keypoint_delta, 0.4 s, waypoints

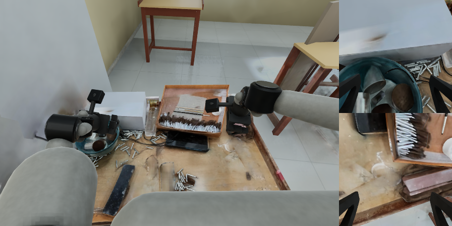R 232 469 397, 3 98 20, 17 -20 96, 88. L -238 492 419, 14 72 68, 98 0 -20, 89. Base. Camera 612, 1 73 69, 100 -1 0

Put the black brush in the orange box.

done
